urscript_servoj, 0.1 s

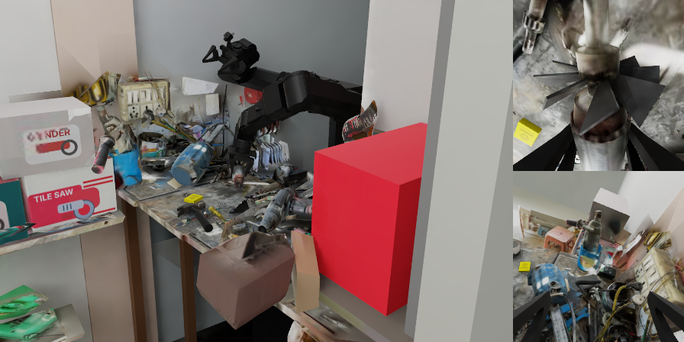R joints -108 73 65 -141 -70 -45 80, 344 -285 408, 94 3 -33, 14 -94 31, 100. L joints -73 -169 57 96 70 -32 -46, 407 -2 58, 15 -8 -99, -85 51 -17, 44. Camera 1367 1558 740, -52 -78 -34, -83 55 0
servoj([-1.8928, 1.2792, 1.1312, -2.4567, -1.2132, -0.7882, 1.4020]) # right
rq_move(1) # right
servoj([-1.2764, -2.9539, 0.9994, 1.6680, 1.2273, -0.5523, -0.8056]) # left
rq_move(143) # left

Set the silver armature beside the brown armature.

servoj([-1.2610, -2.9430, 1.0138, 1.6840, 1.2343, -0.5500, -0.8004]) # left
rq_move(255) # left
